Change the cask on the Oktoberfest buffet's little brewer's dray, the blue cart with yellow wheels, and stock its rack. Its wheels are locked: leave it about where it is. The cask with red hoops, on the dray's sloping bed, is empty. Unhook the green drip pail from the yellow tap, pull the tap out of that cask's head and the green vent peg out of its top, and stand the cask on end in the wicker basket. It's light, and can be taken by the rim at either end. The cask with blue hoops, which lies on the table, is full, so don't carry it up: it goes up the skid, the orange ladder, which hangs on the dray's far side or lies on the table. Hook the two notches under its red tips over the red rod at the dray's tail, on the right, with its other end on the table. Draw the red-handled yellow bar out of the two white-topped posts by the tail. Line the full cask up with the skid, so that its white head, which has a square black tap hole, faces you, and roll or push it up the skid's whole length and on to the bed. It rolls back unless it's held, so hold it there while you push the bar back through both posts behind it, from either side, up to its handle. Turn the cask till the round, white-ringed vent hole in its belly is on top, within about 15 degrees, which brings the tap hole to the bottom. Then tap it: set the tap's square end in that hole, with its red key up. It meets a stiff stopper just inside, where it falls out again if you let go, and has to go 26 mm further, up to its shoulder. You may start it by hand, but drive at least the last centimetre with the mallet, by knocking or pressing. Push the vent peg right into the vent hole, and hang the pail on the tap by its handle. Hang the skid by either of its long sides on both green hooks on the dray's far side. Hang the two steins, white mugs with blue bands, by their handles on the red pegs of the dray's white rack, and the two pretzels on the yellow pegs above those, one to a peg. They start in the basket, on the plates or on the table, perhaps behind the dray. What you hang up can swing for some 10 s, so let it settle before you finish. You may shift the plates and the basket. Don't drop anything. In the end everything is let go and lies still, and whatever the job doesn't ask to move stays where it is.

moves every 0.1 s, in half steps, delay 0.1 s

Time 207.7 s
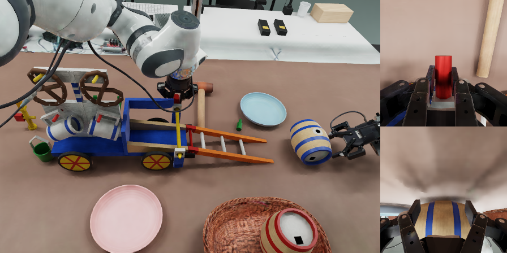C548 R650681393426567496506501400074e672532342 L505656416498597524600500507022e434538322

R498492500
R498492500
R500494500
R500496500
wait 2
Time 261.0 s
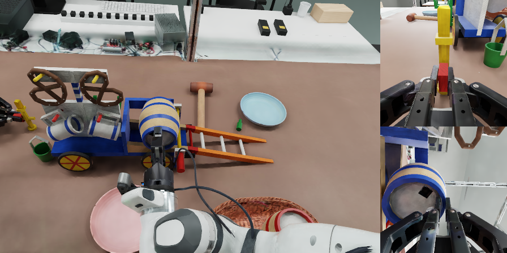C548 R492635365491485598486402484008e597583271 L373673401597522506507500400012e356578326

R482510504502498454492
R482510504504496454492
R483512507504496454492
R483514507504496456492
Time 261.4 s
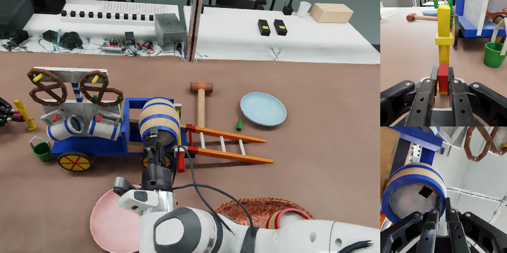C548 R489636365488486598465408483008e597582272 L373673401597522506507500400012e356578326

R483514507504498456492
R483514507504498456492
R485516507502498454492
R485518507502498454492
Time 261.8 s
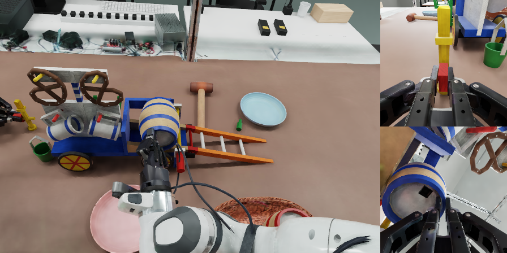C548 R487637364485488598444419481008e597582273 L373673401597522506507500400012e356578326

R485518509502498454492
R485520509504498456492
R487520509504498456492
R487522509504496456492
